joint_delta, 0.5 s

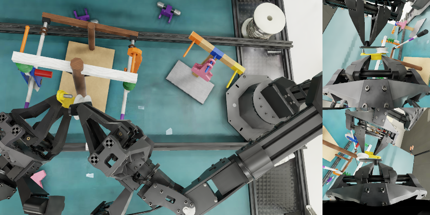R joints 34 11 8 -87 75 -6, -82 11 302, 68 73 -12, -23 37 90, 12. L joints -38 12 27 98 92 -54, -59 52 260, 74 -66 11, -10 -27 -96, 35. Camera -171 -3 758, 22 -22 -95, -3 -97 22

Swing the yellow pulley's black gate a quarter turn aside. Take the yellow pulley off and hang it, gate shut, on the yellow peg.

R474481450611487538494 L500500500501501500488
